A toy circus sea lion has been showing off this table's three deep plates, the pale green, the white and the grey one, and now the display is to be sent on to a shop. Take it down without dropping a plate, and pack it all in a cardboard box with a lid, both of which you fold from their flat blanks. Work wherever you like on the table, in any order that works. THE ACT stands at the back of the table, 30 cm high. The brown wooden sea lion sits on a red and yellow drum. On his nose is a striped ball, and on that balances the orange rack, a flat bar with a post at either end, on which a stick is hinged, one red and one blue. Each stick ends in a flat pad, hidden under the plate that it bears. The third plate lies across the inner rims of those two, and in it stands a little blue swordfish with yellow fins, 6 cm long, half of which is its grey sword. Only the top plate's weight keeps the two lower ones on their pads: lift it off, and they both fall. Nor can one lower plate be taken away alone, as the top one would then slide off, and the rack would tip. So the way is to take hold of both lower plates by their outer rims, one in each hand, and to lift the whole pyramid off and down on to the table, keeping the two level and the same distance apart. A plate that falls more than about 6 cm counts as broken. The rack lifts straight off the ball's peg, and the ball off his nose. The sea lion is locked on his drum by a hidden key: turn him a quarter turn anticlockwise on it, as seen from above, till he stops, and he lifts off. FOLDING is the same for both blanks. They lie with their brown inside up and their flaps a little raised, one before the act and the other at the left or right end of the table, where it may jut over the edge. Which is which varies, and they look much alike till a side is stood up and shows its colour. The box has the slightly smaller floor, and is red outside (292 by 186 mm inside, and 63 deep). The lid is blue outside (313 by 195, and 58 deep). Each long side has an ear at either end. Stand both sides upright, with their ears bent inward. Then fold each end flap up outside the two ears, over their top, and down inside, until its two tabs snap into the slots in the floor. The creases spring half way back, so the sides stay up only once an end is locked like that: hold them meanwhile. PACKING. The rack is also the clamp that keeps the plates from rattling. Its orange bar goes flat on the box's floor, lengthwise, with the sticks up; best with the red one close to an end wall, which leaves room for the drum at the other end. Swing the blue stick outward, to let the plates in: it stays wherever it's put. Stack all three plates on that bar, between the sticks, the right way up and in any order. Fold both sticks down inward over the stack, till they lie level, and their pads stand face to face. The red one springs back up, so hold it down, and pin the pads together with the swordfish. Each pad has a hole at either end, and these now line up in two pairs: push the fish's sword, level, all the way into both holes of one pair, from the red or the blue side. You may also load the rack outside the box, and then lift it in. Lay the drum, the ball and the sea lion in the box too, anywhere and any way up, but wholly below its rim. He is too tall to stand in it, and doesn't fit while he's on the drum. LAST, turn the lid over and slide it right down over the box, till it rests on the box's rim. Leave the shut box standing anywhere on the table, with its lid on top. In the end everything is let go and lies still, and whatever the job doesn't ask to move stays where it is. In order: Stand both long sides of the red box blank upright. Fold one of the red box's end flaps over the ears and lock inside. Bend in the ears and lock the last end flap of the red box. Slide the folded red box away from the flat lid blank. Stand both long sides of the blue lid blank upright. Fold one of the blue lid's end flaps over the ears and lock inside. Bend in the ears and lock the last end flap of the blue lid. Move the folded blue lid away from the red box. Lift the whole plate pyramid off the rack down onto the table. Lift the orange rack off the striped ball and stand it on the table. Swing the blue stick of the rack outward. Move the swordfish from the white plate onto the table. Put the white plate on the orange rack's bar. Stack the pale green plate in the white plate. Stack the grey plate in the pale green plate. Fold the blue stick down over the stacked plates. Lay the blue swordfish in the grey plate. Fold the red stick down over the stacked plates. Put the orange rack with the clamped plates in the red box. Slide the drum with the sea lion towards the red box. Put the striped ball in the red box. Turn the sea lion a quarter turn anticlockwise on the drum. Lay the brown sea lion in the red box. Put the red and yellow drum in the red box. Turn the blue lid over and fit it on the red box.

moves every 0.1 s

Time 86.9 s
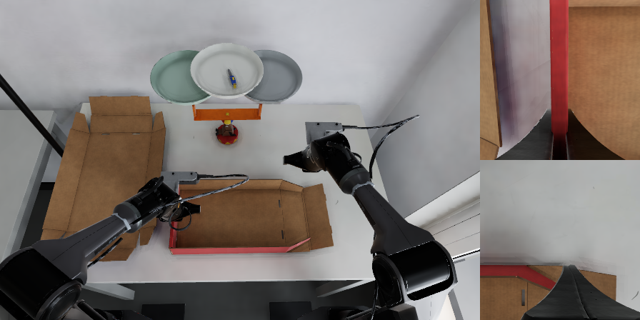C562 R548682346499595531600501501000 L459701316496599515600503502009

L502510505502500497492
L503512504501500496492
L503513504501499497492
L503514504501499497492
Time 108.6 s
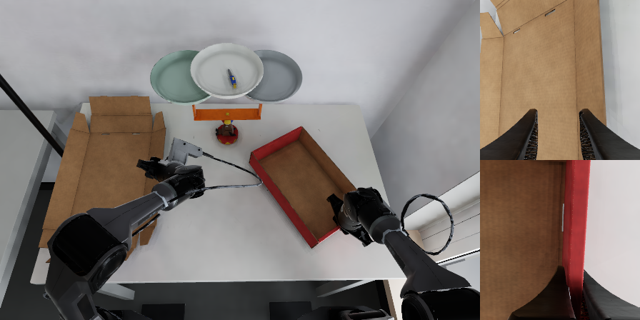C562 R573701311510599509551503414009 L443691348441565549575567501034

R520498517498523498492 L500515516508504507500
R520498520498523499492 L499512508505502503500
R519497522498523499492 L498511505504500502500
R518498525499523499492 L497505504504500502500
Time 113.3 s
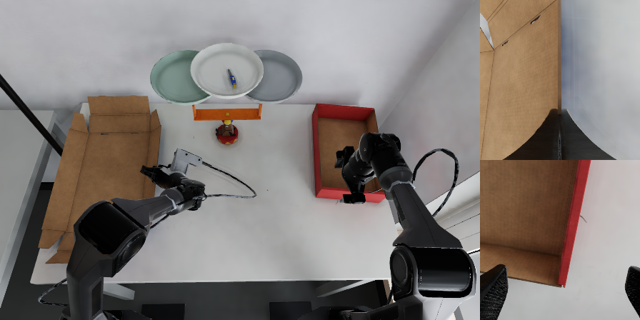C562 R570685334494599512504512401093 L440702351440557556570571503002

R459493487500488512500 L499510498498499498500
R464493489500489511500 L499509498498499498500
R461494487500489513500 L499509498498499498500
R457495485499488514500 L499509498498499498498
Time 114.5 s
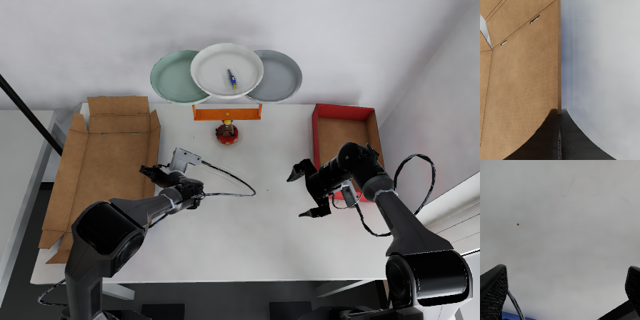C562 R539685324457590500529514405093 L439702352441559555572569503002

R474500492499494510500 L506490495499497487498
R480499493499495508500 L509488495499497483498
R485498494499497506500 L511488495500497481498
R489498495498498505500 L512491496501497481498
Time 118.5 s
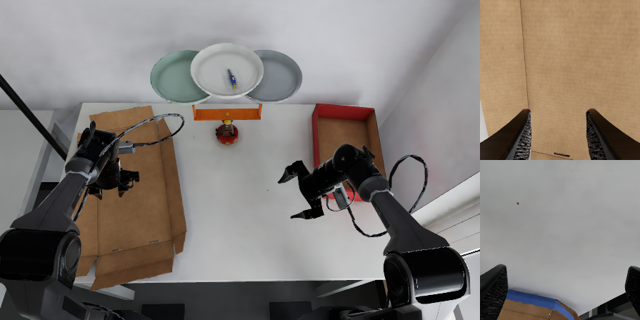C562 R534686323451587499532516407093 L416690326480597488595522523044

R498499497 L494502493498501484500
R498499498 L496503492499500484500
R498499498 L496503492499500484500
R498499498 L499503495500500487500
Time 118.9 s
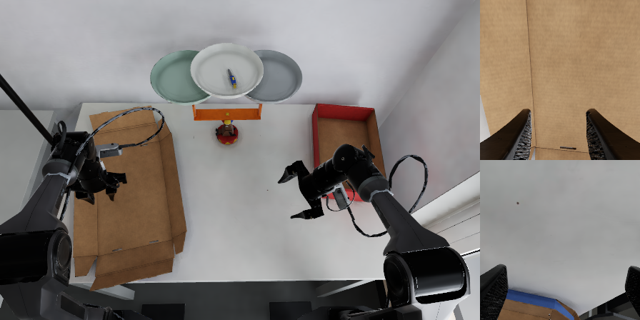C562 R534686323450587499532516407093 L412691323494599486596510525044

R498499498 L501502498501501488500
R498499498 L502502499502500488500
R499499498 L501502500502500487500
L501501501503500486500
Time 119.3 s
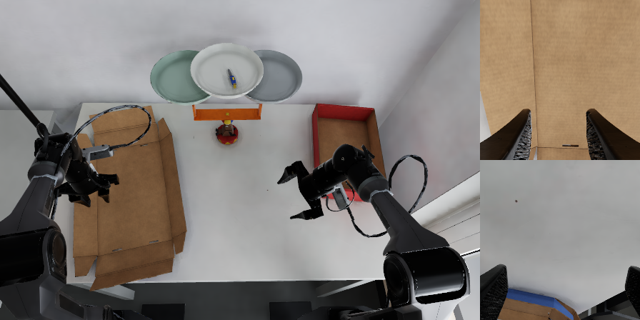C562 R533686323450587498532516407093 L410691322502599486597502526044

L502501502503500487500
L505502502502500489500
L508502502501501492500
L510502501500501494500
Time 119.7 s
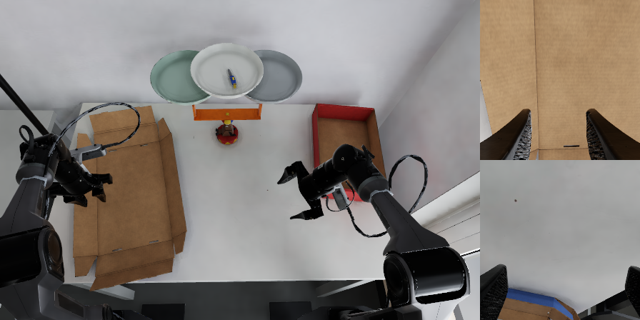C562 R533685323450587497532516407093 L408691322508599489596495526044

L510503501500501494500
L510503501500500494500
L510502502500500494500
L510502502500500495500
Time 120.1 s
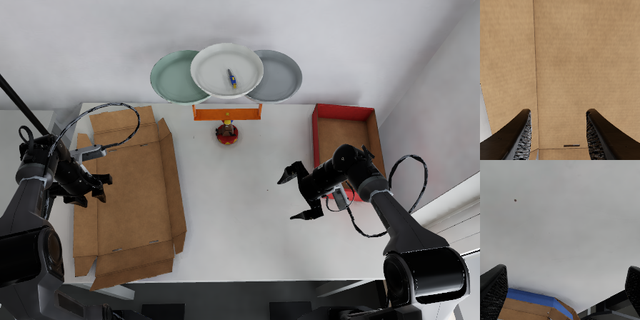C562 R533685323450587497532516407093 L408691321509599489596494526044

L510502502500500495500
L510502502500500495500
L510502502500500495500
L510502502500500495500
L509502502500500495500
L507502501499501497500
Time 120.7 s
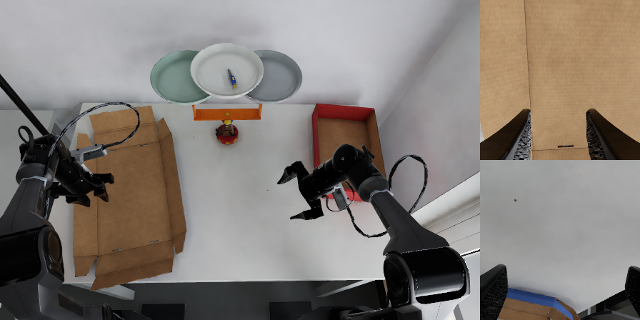C562 R533685323450587497532516407093 L409691322512599490596491527044

L504501500
L503501500
L502500499
L502500499
L502500500
L502500500
L502500500
L502500499
L502499500
L502499500
L502499499
L496500506504500494500
L490500513508499488500
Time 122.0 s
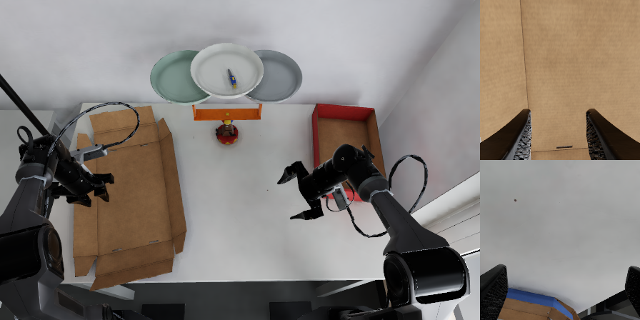C562 R533685323450587497532516407093 L409692322516598490596487526044

L483499522512498485500
L480496530515497485500
L477493536518497487500
L475491538519496488500
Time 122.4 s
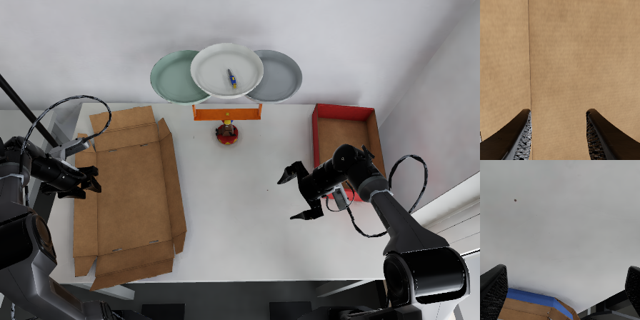C562 R533685323450587497532516407093 L403693328530595502592471527044

L472489538521496490500
L469487538522495491500
L478488529517496494500
L476487527516496496500
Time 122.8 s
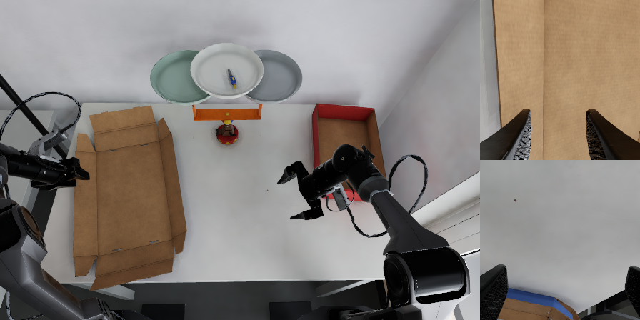C562 R533685323450587497532516407093 L394692338540589520587456524044

L476485526516496497500
L474484526517495497500
L482485520513496498500
L491493514510497499500
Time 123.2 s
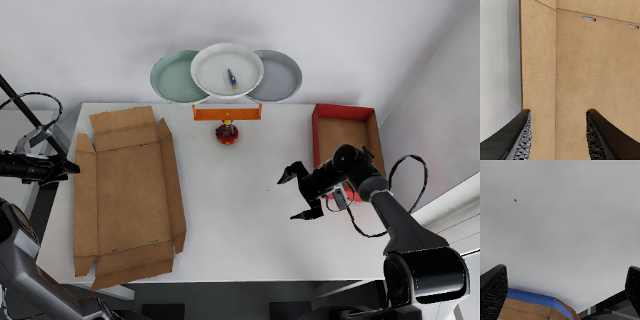C562 R533685323450587497532516407093 L387691342542586530585451521044

L498499510507498500500
L499503509506498501500
L498503509506497501500
L496502510506496501500
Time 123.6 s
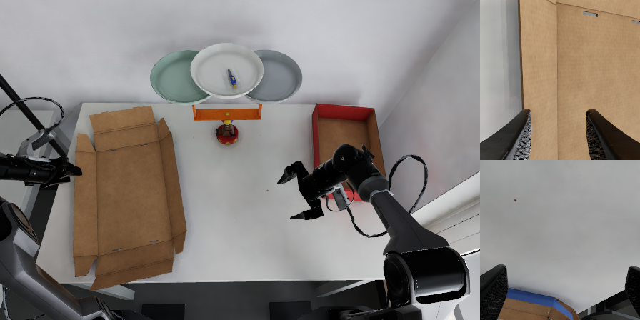C562 R533685323450587497532516407093 L388694341543585530584450520044

L496501511506496501500
L496501511506496502500
L496502511506496502500
L496502511506496502500
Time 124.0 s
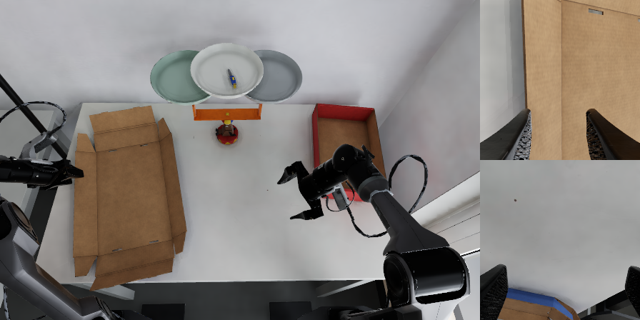C562 R533685323450587497532516407093 L388697341543585530584450520044

L496499512506496502500
L496496512505496502500
L496494511505496501500
L497493511505497501500
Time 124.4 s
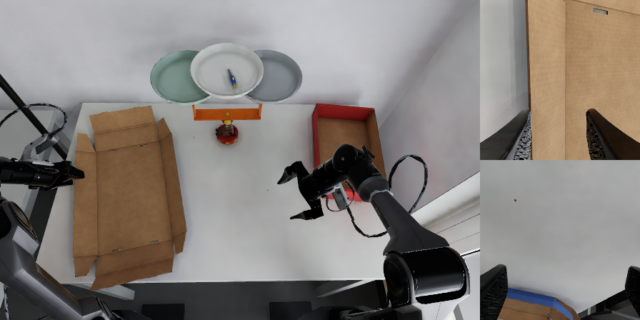C562 R533685323450587497532516407093 L388698341543585531584450520044

L497492511505497501500
L497492511505497501500
L497491511506497502500
L497491511506497502500
L497491512506497502500
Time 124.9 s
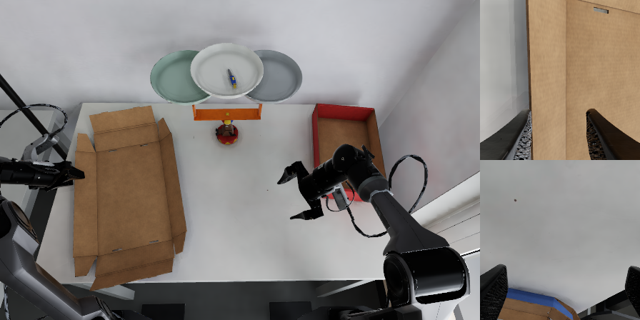C562 R533685323450587497532516407093 L388699341543585531584450520044

L497491511505496501500
L497491511505496501500
L497491511505496501500
L497491511505496501500
L497491512505496501500
L497492510505497502500
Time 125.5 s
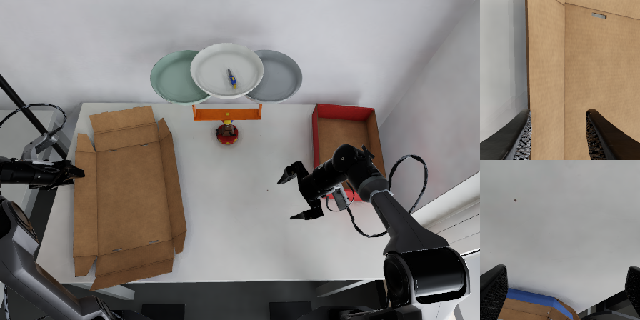C562 R533685323450587497532516407093 L388698342543584532584449520044

L497493508504498502500
L498493506503498502500
L498493505503499502500
L498494505503499501500
L499493505503499501500
L499493505503499502500
L498494505503499502500
L498494505503499502500
L498494504503499502500
L499494504
L499494504
L499494504
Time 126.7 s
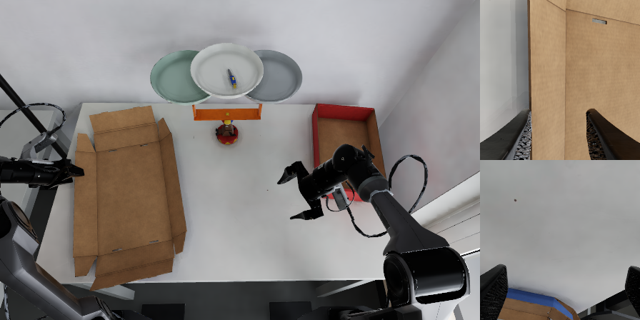C562 R533685323450587497532516407093 L387698343542584534584450521044

L499494504
L493494505
L487495505501500501500
L487495505
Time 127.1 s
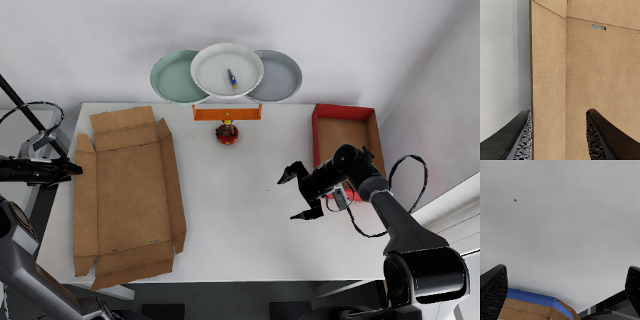C562 R533685323450587497532516407093 L386697345541584535584450520044

L490496503
L500508500
L507517500
L510524501
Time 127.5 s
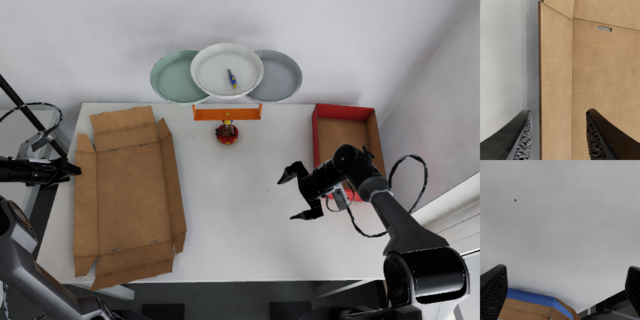C562 R533685323450587497532516407093 L385699344541584535584450521044

L512527504
L509518504501500500460
L504509504501500500460
L501502503501500500470
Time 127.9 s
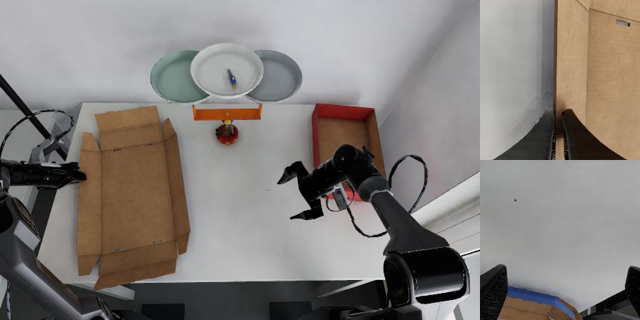C562 R533685323450587497532516407093 L388705345542584535584450520009

L500500502501500500490
L500501501501500501492
L500501501501500501492
L500501501501500501492
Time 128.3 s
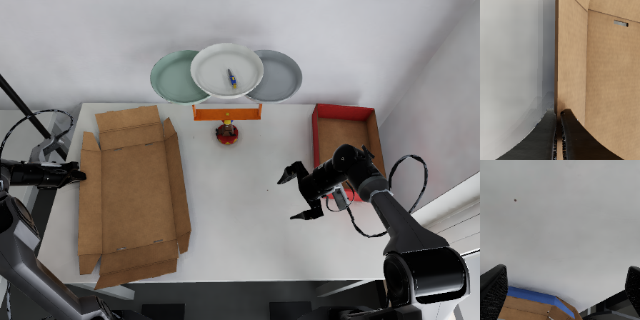C562 R533685323450587497532516407093 L388705345542584535584449520008

L505492502
L511484503
L522481498499494503493
L532481492498488505494
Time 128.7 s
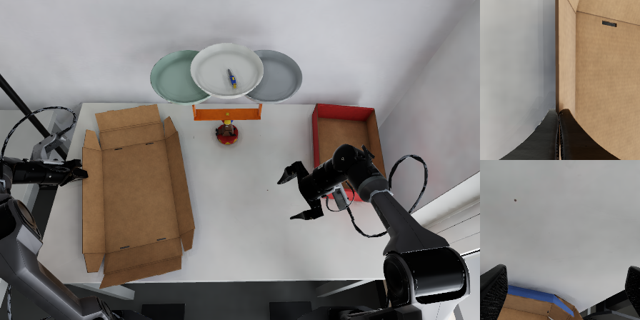C562 R533685323450587497532516407093 L391702345541584536584450521005

L525488492499490505495
L525496490498489506495
L528502487498487507500
L521503489498488506496
